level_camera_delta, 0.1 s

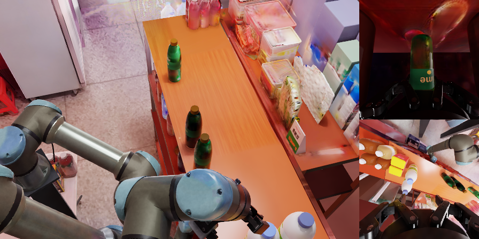R 148 734 302, 37 87 31, -62 -2 78, 88. L 311 1417 544, 95 22 24, -25 0 97, 64. Camera 1539, 0 80 59, 100 0 0

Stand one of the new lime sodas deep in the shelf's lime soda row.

L501503501500500500460
